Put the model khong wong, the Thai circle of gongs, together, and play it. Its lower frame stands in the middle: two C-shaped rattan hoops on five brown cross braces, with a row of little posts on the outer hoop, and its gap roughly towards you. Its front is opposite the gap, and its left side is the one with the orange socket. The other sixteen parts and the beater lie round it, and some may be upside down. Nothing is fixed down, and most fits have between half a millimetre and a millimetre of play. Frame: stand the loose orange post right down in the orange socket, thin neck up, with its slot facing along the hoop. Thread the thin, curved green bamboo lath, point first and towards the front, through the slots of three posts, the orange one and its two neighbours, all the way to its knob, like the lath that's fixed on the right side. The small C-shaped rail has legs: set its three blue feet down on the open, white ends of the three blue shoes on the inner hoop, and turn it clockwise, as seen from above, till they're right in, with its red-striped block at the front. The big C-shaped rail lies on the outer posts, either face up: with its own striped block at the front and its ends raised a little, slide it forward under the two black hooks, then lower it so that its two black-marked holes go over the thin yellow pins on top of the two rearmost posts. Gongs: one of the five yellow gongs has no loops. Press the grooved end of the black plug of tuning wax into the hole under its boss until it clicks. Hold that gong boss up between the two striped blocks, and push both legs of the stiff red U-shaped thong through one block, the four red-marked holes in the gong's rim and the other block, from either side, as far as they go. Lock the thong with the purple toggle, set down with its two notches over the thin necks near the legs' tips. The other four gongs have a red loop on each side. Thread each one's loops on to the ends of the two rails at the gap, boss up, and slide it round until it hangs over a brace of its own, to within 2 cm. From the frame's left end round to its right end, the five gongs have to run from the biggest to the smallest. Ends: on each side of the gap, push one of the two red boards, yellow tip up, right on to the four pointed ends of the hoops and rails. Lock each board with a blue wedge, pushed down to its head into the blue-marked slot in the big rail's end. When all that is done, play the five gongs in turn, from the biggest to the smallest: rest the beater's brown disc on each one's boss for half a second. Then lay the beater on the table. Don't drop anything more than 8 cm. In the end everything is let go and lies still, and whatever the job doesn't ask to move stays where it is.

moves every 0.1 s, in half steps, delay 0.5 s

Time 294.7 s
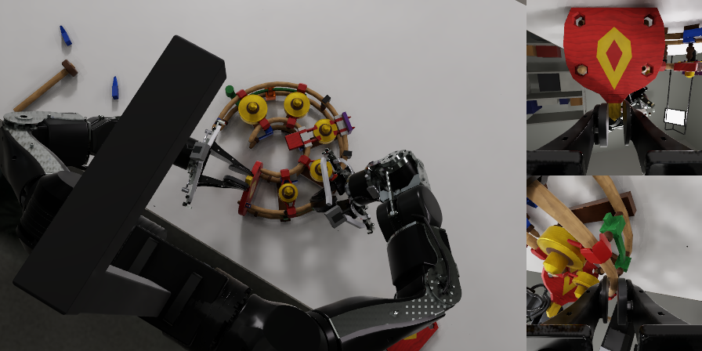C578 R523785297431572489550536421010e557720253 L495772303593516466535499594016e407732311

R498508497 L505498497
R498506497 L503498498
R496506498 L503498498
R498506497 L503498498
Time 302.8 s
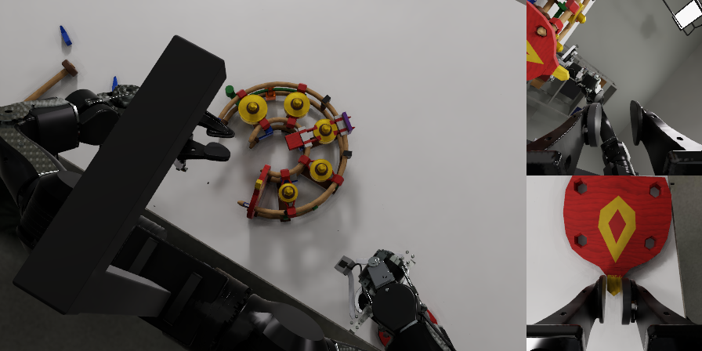C578 R556799251513598489433501426016e560717220 L487754315592484463514426566035e403728312

R497502495
R497504495
R497502495
R497502495
R497502495
R497502495
R497502495
R497504495
R499486498 L506500499
R502468503502500499490 L510500497
R503444505 L511500496
R510430501 L511502496
R508406509507502500490 L507502496
R504388511512504505490 L503500498
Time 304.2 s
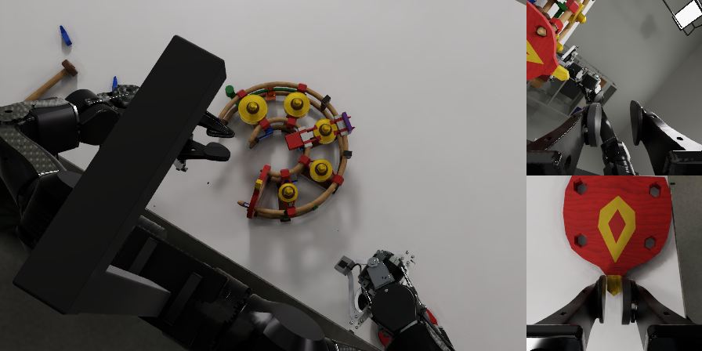C578 R555799251513598489433501426016e560716219 L487754315592484463514426565035e404728312

R499380519522506510490
R495380524530508512490
R486390527536512518490
R481400527539514523490
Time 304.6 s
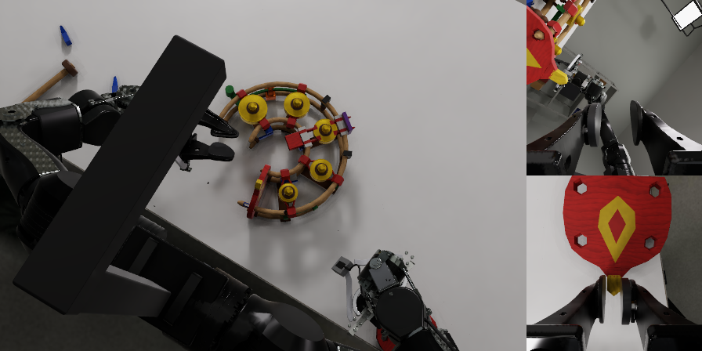C578 R553787251510599489432499427016e562710216 L489754315592484464513425565035e404729313

R479414528543516526490
R477422528545516525490
R470436524544518528490
R465446520544518532490
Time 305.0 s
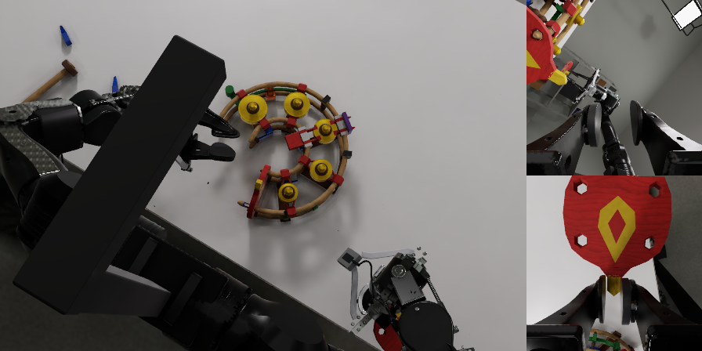C578 R548766256496600508427503432016e564694208 L489754315592484464513425565035e404729313

R464458518543518535490
R463464519543518535490
R460470523544518537490
R455472526546516538490
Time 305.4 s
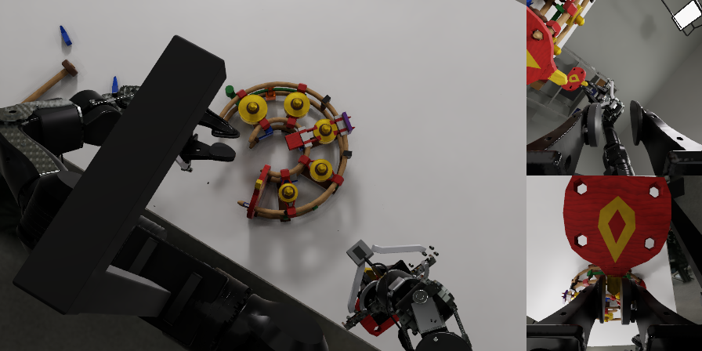C578 R541750265477587545418508443016e561678200 L489754315592485464513425565035e404729313

R453480527547516540490
R448482530549516541490
R445488530549516543490
R443488533550514545490
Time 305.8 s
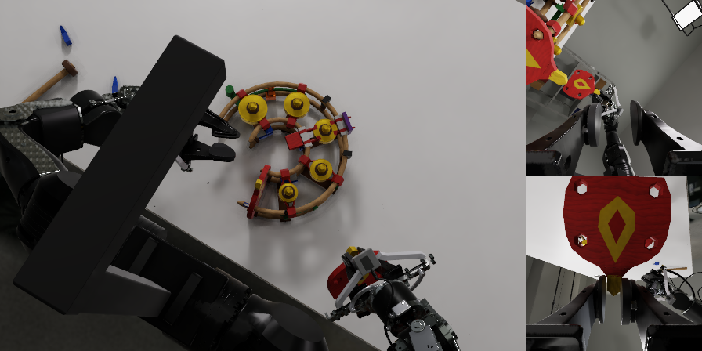C578 R532740272466556575410504456016e559672198 L489754315592485464513425565035e404729313

R443492533551514544490
R444494535551516544490e460660507
R444498535551516544490e434666502
R450498534551520547490
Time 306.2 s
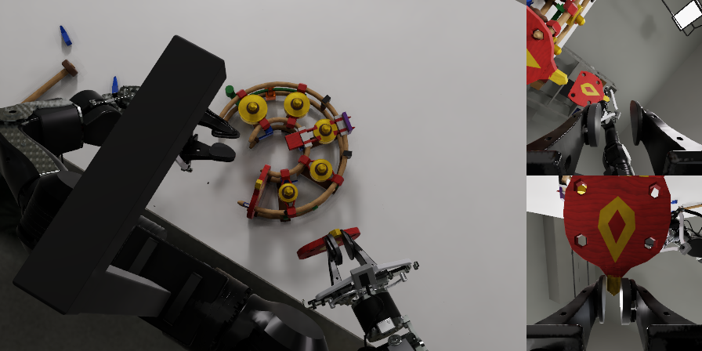C578 R525734279467515593405494468016e561683201 L489754315592485464513425565035e404729313

R453508530545516541490
R458504531542514536490
R467506526533510529490e413588525
R473506521528508523490e419568520
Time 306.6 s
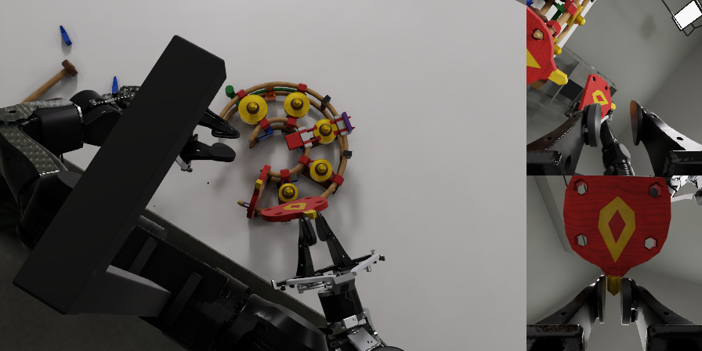C578 R516731287479471593406479473016e557709205 L489754315592485464513425565035e404729313

R486510513516508516490
R490510511510504508490
R495504507505502504490
R499500505
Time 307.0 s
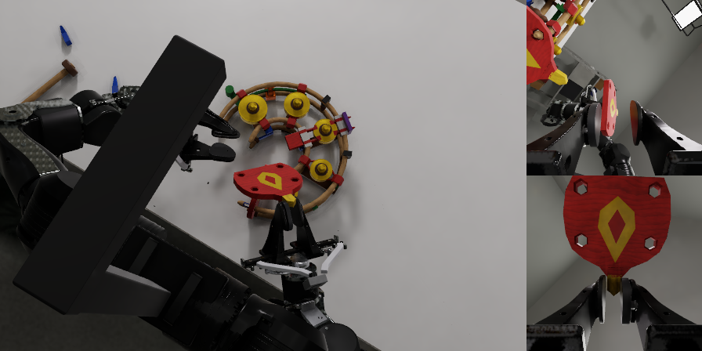C578 R507733291497443582411464472016e543731210 L489754315592485464513425565035e404729313

R501496502
R501496502
hold
hold
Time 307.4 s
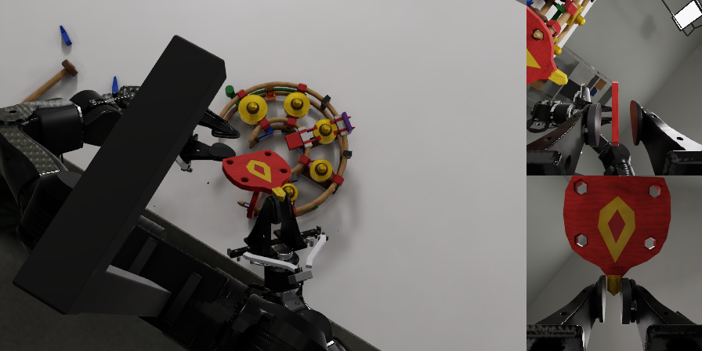C578 R505735293505437578412460473016e534738212 L489754315592485464513425565035e404729313

hold
L508500493498500501500
L515500489497498502500
L531496482
L544492477
L547490477
L543488482
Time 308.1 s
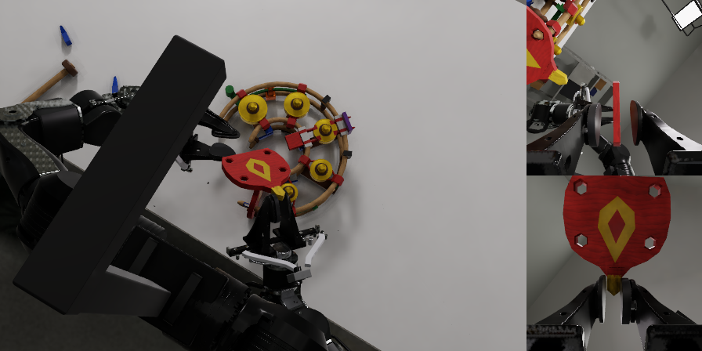C578 R505735293505437577413460473016e533739213 L489754315592485464513426565035e405729313

L528492488
L518494492
L509498495
L503498498
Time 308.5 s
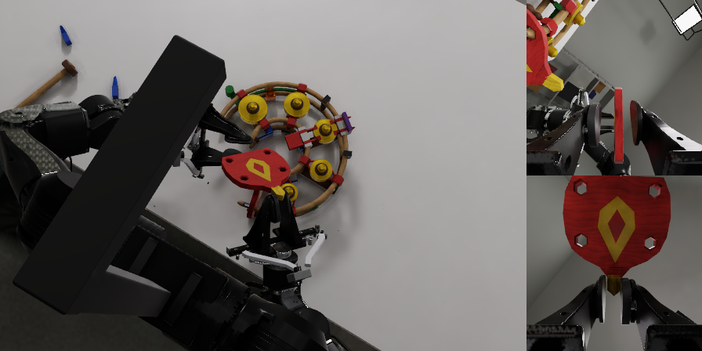C578 R505735293505437577413460473016e533739213 L497753311593486465514427567035e407731312

L500500500499500498465
L500500500500498500465
L502500499500500500480
L498502497500502500491
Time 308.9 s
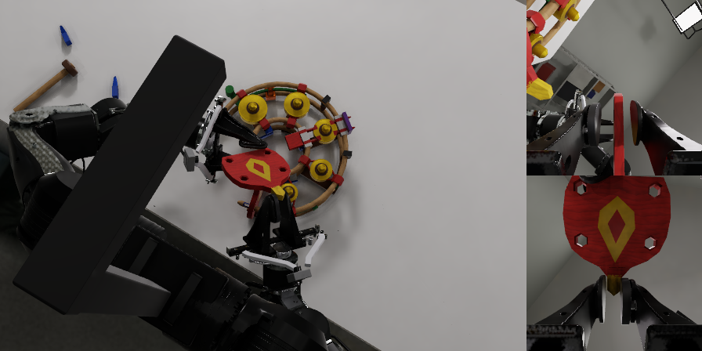C578 R505735293505437577413460473016e533739213 L501752310592485465513427567035e409732313

L499502498500500500491
L500502496500500500491
hold
hold
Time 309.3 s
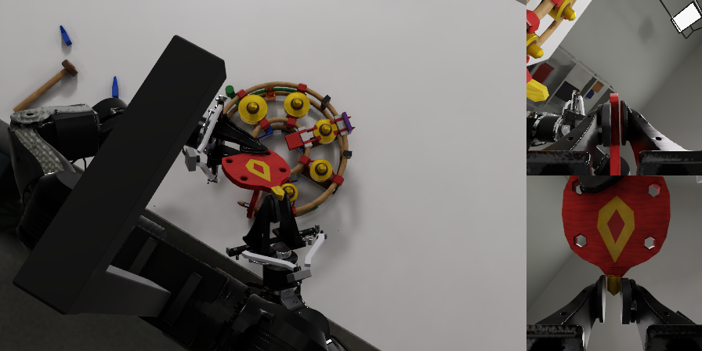C578 R505735293505437577413460473016e533739212 L501751310593484466512427567010e410733313

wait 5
R500498500
R501496502
R501496502500500500523
R500496500502500499523
R500496500502500499517
L501492509
L501494509
L501496506
L500498504
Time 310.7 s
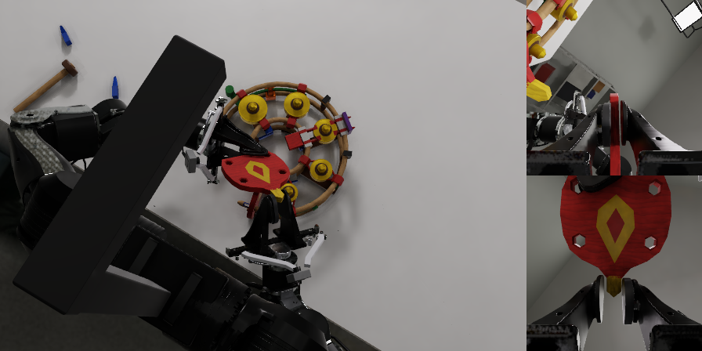C578 R505734293505437577413459473035e533739212 L501753308592486464514426566010e410733312

R499510491 L500498504
R498518480
R498534462e477498469
R498546448e470498460
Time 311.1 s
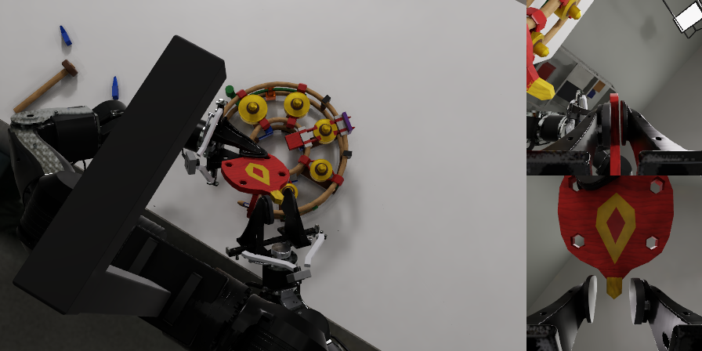C578 R505734293505437577413459473037e533739212 L501753309592485465513427567010e410733312

R518540455496504505495
R534522471498506508495
R544498488503508505500
R548490495505506504500e495494484
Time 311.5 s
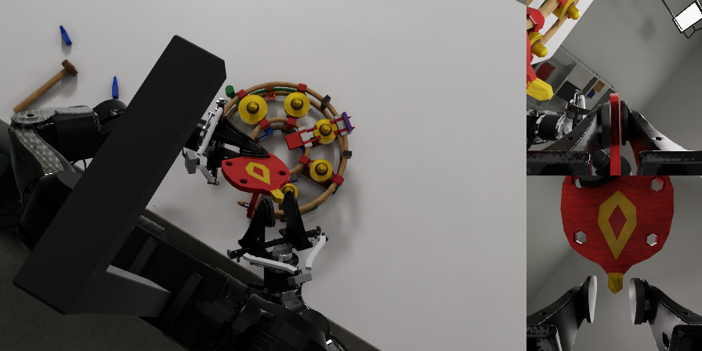C578 R505736290504434575413461471037e533739211 L501752309592485465513427567010e410733312

R555480498507504505500e497492483
R561476497508504502500
R566452501513494495500
R575428505519486484500
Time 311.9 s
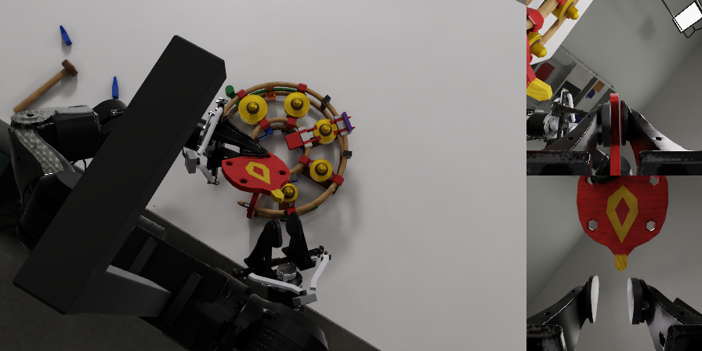C578 R511739284509434574413458474033e530738207 L501752309592484465513427567010e410733312

R557408515521476469500e562464508
R535404521517468458500e563458512
R505418520510466446500
R485430518507464436500
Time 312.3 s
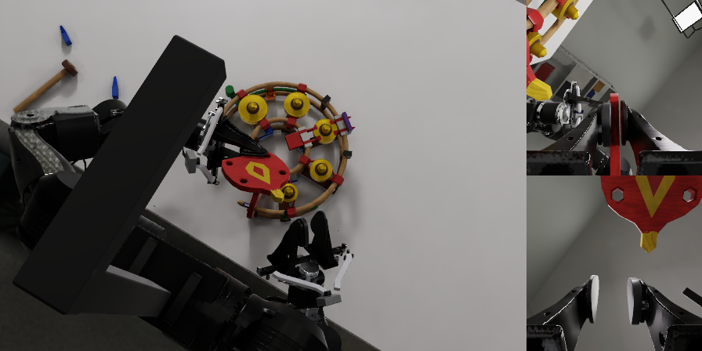C578 R521734284511430570414458471033e533735206 L501752309592484465513427567010e410733312

R470452515501466430500
R465468516499472427500
R466492513497478423500
R468508509498482420500
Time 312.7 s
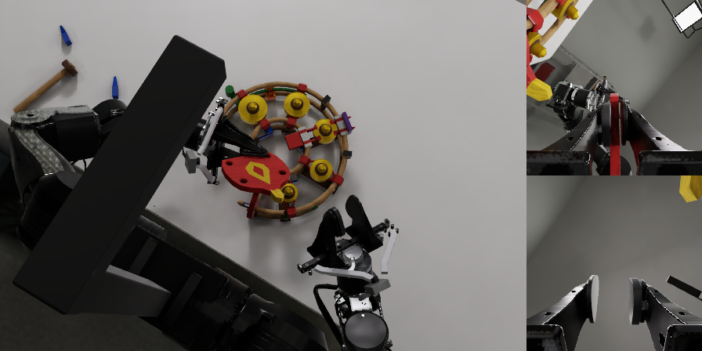C578 R528718288479423561415483449033e545728208 L501752309592484465513427567010e410733312

R477528509498486420500e542434517
R486538508499490422500e537436516
R496554509500494421500
R502558511505498425500
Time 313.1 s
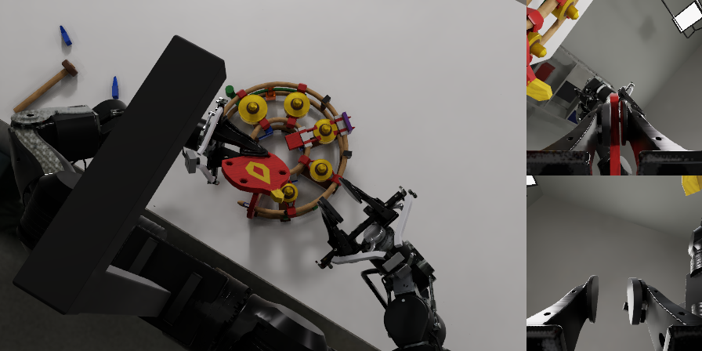C578 R521713291433447552430521432033e557717212 L501752309592484465513427567010e410733312

R501562509508498438500
R497560506510496450500
R490554503510496466500e506492510
R481550499508496479500e503496510
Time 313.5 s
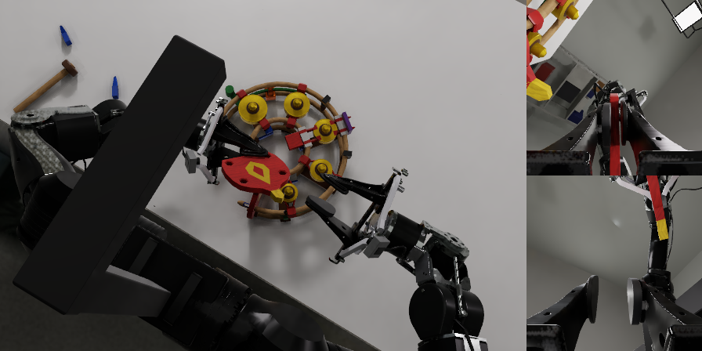C578 R517721293412493547457553427033e563708215 L501752309592484465513427567010e410733312

R484536496504496486500
R487522498502496492500
R493510500
R495506499
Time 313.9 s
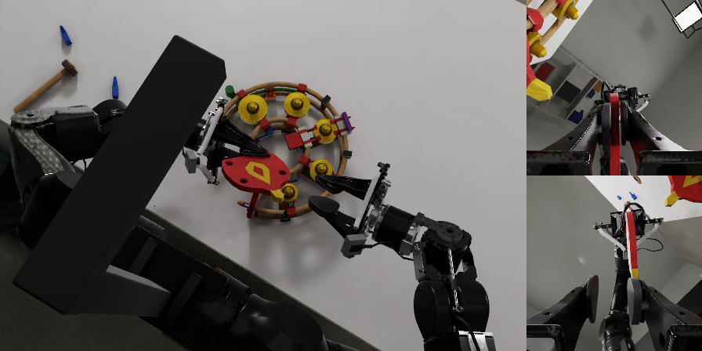C578 R518734295414522547481570431033e564705217 L501752309592484465513427567010e410733312

hold
R497504499
hold
hold
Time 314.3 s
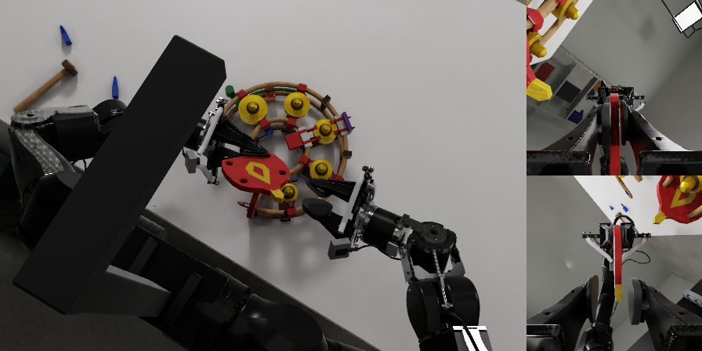C578 R515739294415527545488573433033e565705218 L501752309592484465513427567010e410733312

hold
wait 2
R492504502
R486508504503500501500
R467512507504500500500
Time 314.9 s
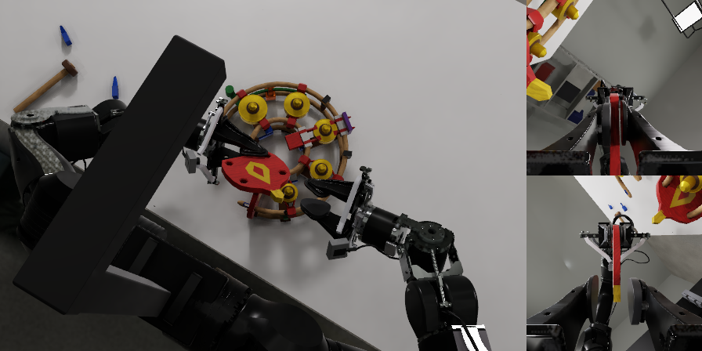C578 R515739294415527545488573433033e565706218 L501752309592484465513427567010e410733312

R454516513
R450514513
R457512514
R471508510
R480504505
R488502500
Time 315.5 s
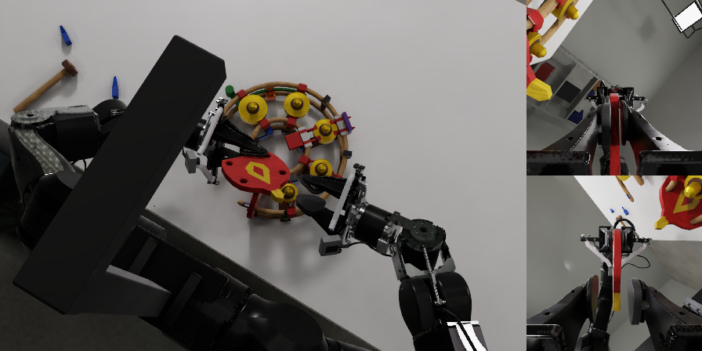C578 R511741297416528547489575435033e564709220 L501752309592484465513427567010e410733312

R494502497
R496502498498500501468
R498502497498500501468
R498500497498500501482
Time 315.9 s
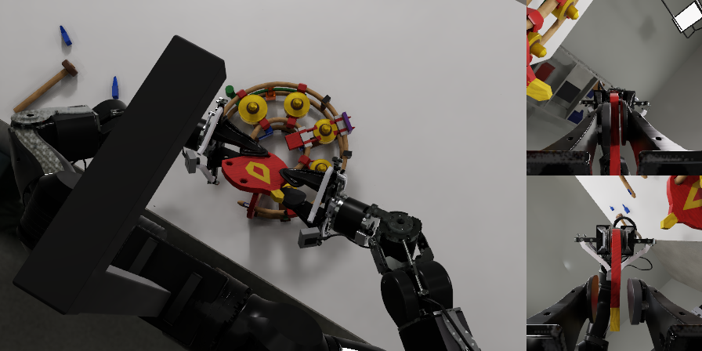C578 R505743300416527547488575435033e563713223 L501752309592484465513427567010e410733312

R498500497501498502492
R498500497501498502492
R499500498500500500492
hold
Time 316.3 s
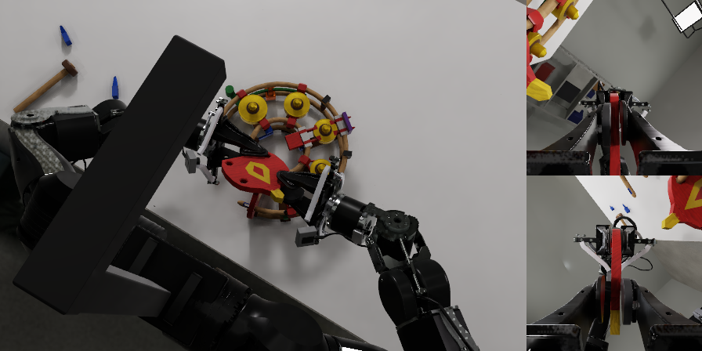C578 R505743300416528546488575435010e563713224 L501752309592484465513426566010e410733312

hold
hold
hold
L500500500498500501523
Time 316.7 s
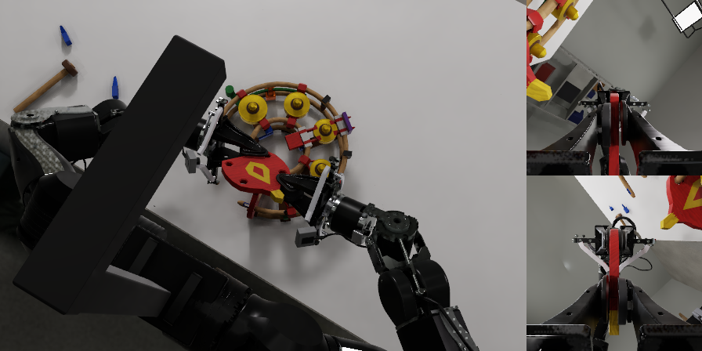C578 R505743300416527547488575435010e563714223 L501752309592485465513426566010e410733312

L500500500500500500523
L499500498502500499517
hold
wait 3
L489504504
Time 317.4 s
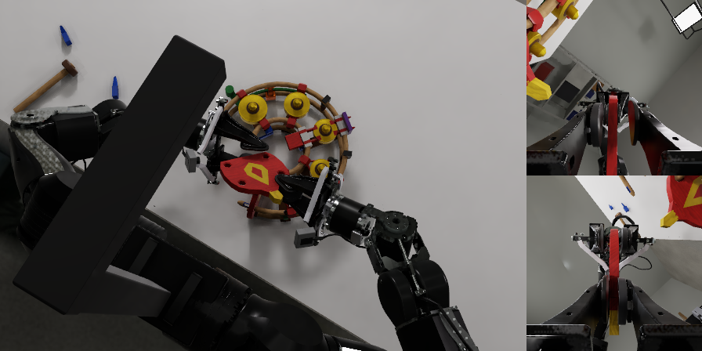C578 R504743299416527546488575435010e563714223 L501752309592484465513427567032e410733312

L477506511
L456510519
L441514525
L428520528
L423524527
L433506532486480515500
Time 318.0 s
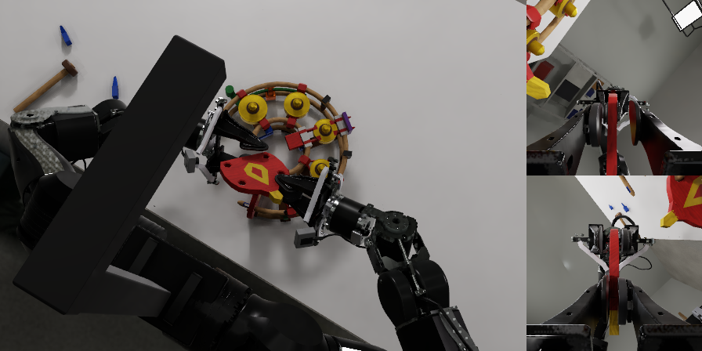C578 R504743299416527546488575435010e563714223 L500752309592483464513427567032e408732312

L449488539471464526500
L450482534463458528500
L451490535460454530500
L450496534459454533500
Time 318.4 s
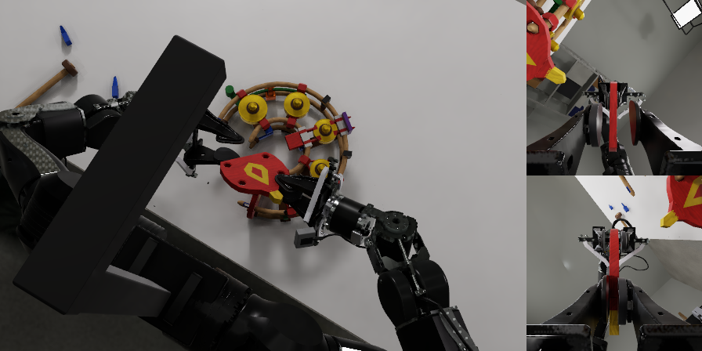C578 R504743299416527546488575435010e563714223 L487754314592483464512426567032e402728311

L450496534459454533500
L452496533460454530500
L454498532460456530500
L454498532458456531500
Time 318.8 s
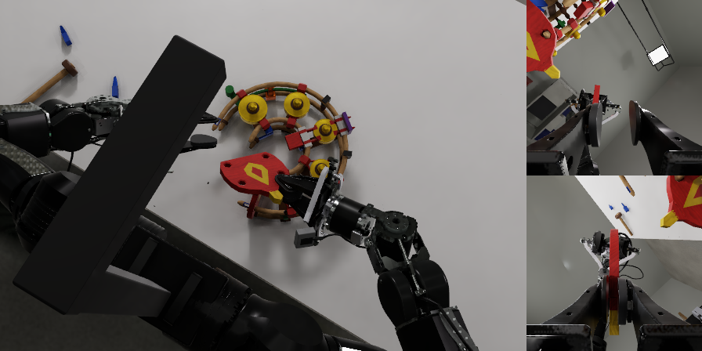C578 R504743299416527546488575435010e563714223 L479752323600495497500446584032e392718308

L455496533460454530500
L457494537463454531500
L458492536462456529500
L462490538463456528500
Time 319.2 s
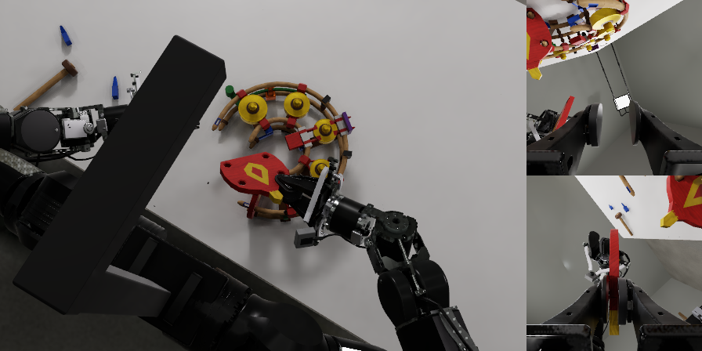C578 R504743299416527546488575435010e563714223 L470752331593520529477472593032e384705307

L463488540465456527500
L472486535469462523500
L478486534476466519500
L485488530480472514500
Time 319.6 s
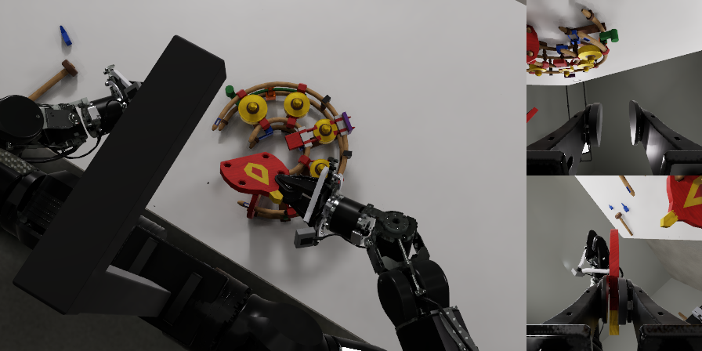C578 R504743299416527546488575435010e563714223 L461753339571551547449492586032e382694308

L493492523483478507500
L497494518490486503500
L498494513495492503500
L501496506
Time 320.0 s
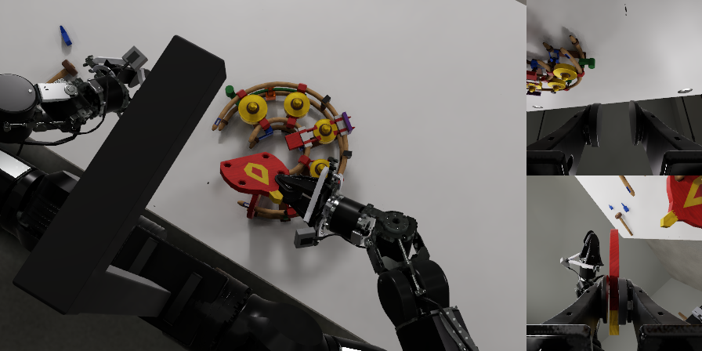C578 R504743299416527546488575435010e563714223 L452753346543576549426498568032e382691309

L505496504e501514497
Le500512496
L501506497
L499508494
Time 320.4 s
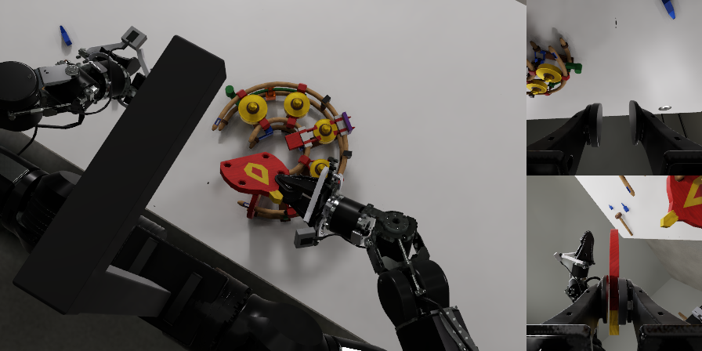C578 R504743299416527546488575435010e563714223 L450752349533582546420499560032e383693309

hold
hold
hold
hold
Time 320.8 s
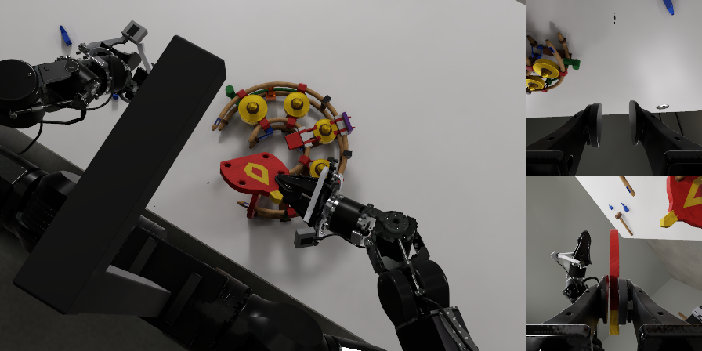C578 R504743299416527546488575435010e563714223 L451751349534582547419499559032e383695309

hold
R499500503e499502503
R500496512501504502492e499504505
R498492524502508503492e499506510
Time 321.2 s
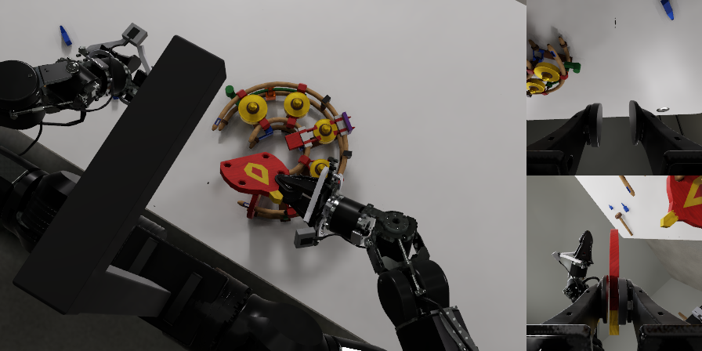C578 R504743299416527546489575435010e563714223 L451751349533582546419500559032e383695309

R495486535502512508492e498508517
R497480546503516510492e498512524
R498478557503518510492e498512529
R498476564502522511492e497514534
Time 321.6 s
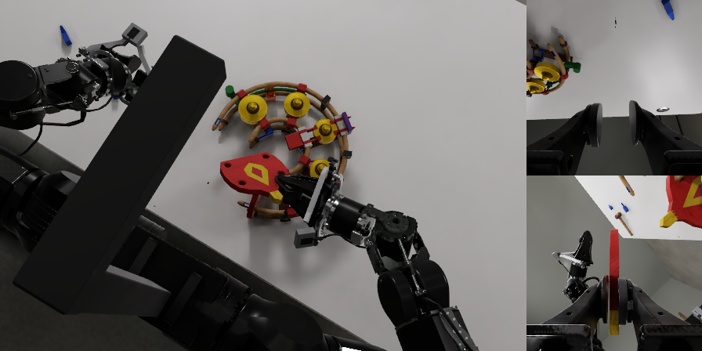C578 R504743300416528547488575435010e562714224 L451751349533582546419500559032e383695309

R497474567500524512492e495514540
R495474568495524512492e495514542
R494476569494524513492e493514548
R491476568491524512492e492512553
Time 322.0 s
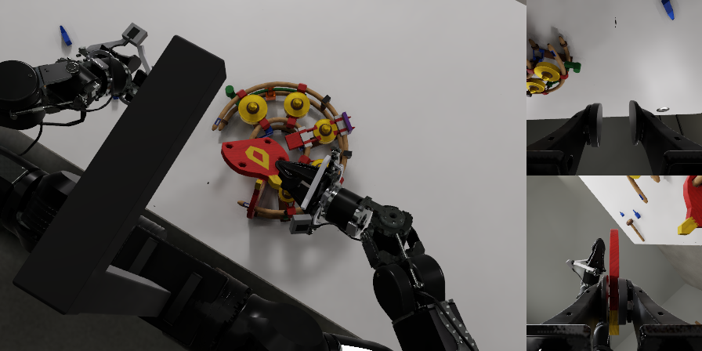C578 R504741308421523556477574437010e562716227 L451751349533582546419500559032e383695309

R491482563486524513492e491510556
R486486559484522512492e489508557
R480492553478518510492e487506561
R475496545476516510492e485504562
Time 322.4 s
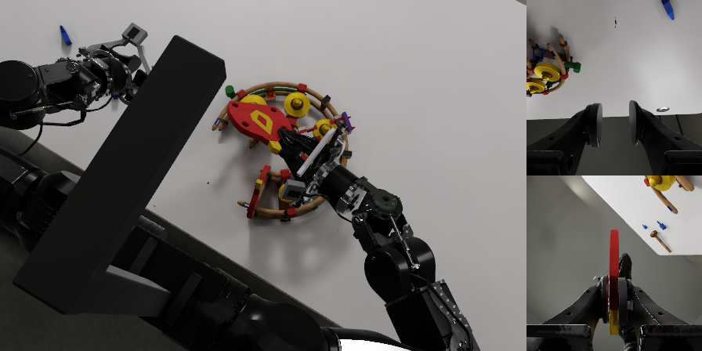C578 R505737321431520570459569440010e561718235 L451751349534582546419500559032e383695309

R471500538473514509492e483500563
R464506526469510506492e483498563
R458510515466506501492e482494564
R455510506465502500492e481492562
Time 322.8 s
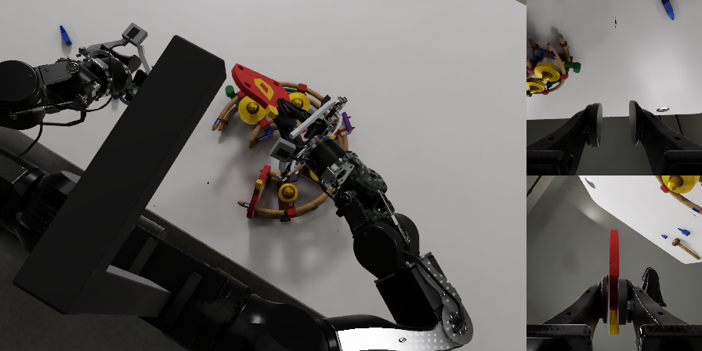C578 R504737332443526578443556440010e559720245 L451751349534582546419500559032e383695309

R453510495464498498492e480490560
R454510485465496495492e478488557
R455510478465492492492e478486554
R457508470466490490492e479484552
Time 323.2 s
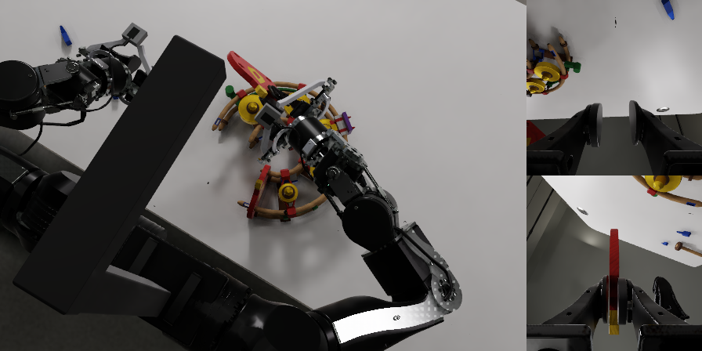C578 R499740336450543575435538434010e556720256 L451751349534582546419500559032e383695309

R462506467468488489492e479484547
R468502465472486488492e480484542
R475500466474488487492e480484537
R480500465479488487492e482484533
